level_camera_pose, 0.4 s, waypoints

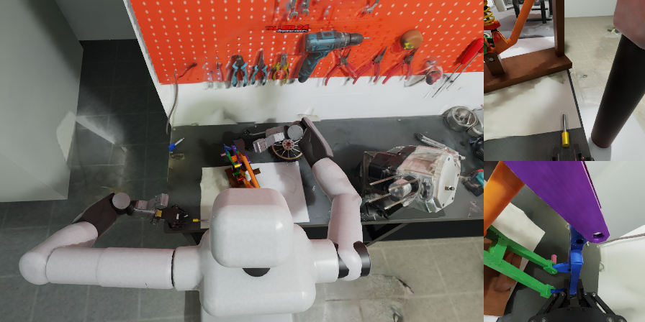R -17 1055 647, -90 43 3, -28 -63 72, 9. L -206 1129 347, 83 56 -2, -3 0 -100, 23. Camera 1152, 1 88 47, 100 -1 0
R496764412410543503472437572009 L449782337583556498497500400023

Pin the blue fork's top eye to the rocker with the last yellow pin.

R496764412410543503472437572000 L453785337583555499498500400024
